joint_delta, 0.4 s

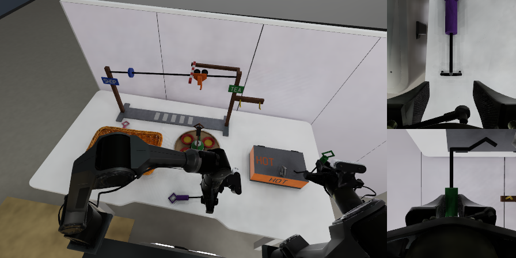R joints -55 78 -18 -73 -54 35, 289 -421 188, 93 0 -37, 0 100 0, 17. L joints -68 118 -84 2 62 16, 157 -56 82, 0 3 -100, 99 10 0, 57. Camera -95 -26 758, 62 8 -78, 17 -98 3

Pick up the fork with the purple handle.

R500500500500500499483 L501540540502419498501
